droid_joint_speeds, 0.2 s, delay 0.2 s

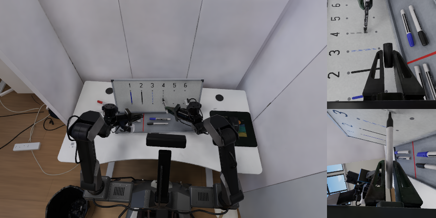R joints 28 127 -61 -52 32 77, 431 3 152, 44 86 -26, -15 -21 -96, 13. L joints -7 111 -31 -54 -49 95, 371 160 149, 47 -81 -35, -47 10 -88, 15. Camera -109 5 1059, 51 2 -86, 8 -100 3

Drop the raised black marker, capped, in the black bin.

[0.01, 0.01, 0.11, -0.13, 0.01, 0.00, 1.00, 0.00, 0.00, 0.00, 0.00, 0.00, 0.00, 1.00]
